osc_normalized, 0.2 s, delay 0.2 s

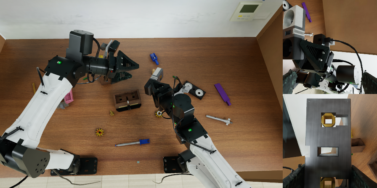R 286 -104 241, 84 48 -25, -21 -13 -97, 50. L 289 -16 358, 5 -94 -33, -11 -34 94, 79. Camera -46 -36 878, 43 -2 -90, -2 -100 2

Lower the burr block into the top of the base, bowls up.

[-0.022, 0.043, 0.072, 0.106, -0.063, 0.006, 0.83, 0.001, -0.002, -0.002, 0.000, 0.000, 0.000, -0.67]
